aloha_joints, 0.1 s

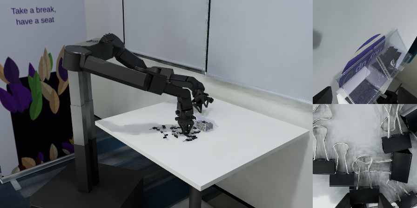R joints -76 -6 110 -30 6 64 -12, 567 -24 16, 6 3 -100, 73 67 7, 24. L joints 45 -29 -29 49 113 35 -58, 598 263 58, 40 -72 -56, 62 -24 75, 60. Camera 987 -1670 802, -32 88 -34, 94 34 0
[0.786, -0.512, -0.498, 0.863, 1.974, 0.615, -1.014, 0.60, -1.321, -0.097, 1.912, -0.523, 0.100, 1.117, -0.214, 0.24]

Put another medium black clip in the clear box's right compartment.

[0.786, -0.512, -0.498, 0.863, 1.974, 0.615, -1.014, 0.61, -1.329, -0.089, 1.906, -0.532, 0.090, 1.127, -0.219, 0.19]
